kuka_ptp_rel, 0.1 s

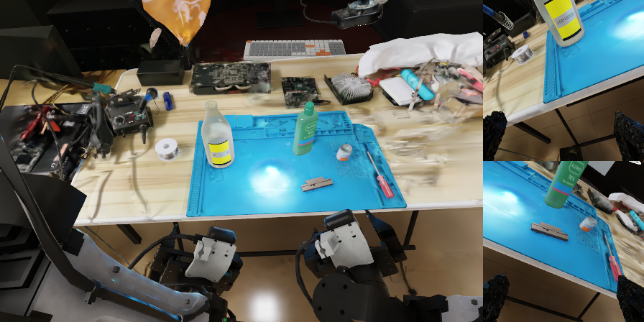R joints 76 91 8 39 65 13, 203 -139 55, 95 7 -29, 20 -86 47, 94. L joints -87 112 39 -38 -72 -83, 172 115 40, 94 15 -29, 0 -89 -46, 93. Camera -18 -8 506, 62 11 -78, 9 -99 -6

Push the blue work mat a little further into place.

R: PTP_REL {A1 0.17, A2 0.06, A3 -0.03, A4 -0.01, A5 0.23, A6 0.30}
R: GRIP(93.9)
L: PTP_REL {A1 -0.02, A2 0.06, A3 0.15, A4 -0.25, A5 0.03, A6 -0.23}
L: GRIP(93.6)
